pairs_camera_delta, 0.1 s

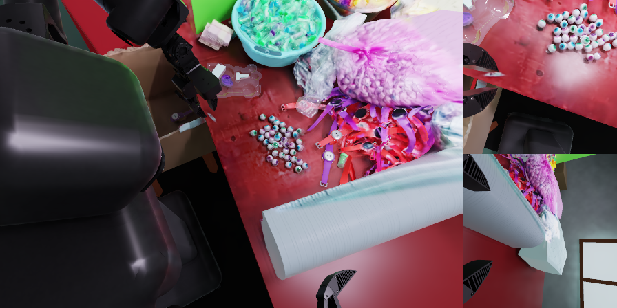R 261 239 479, 72 -51 48, 67 70 -26, 94. L -71 -129 776, 24 48 85, -78 61 -13, 25. Camera 751, 0 -37 -93

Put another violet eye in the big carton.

R: grip=+1 | L: position x=+61 y=+42 z=-23 rotation rx=+7.2 ry=+4.3 rz=-2.3 grip=+1
